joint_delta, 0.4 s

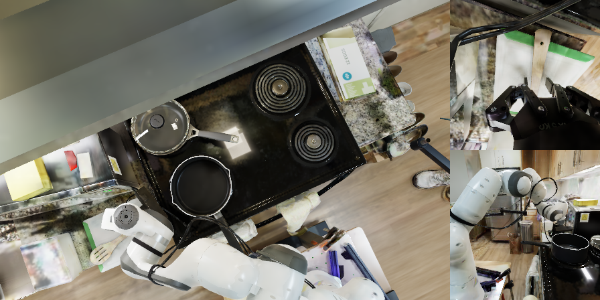R joints 33 40 12 -94 7 140 -67, 492 522 26, -7 23 -97, -97 -25 1, 47. Camera 452 177 1271, 13 -6 -99, -41 -91 0

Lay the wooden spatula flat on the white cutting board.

R482434506488505445498499
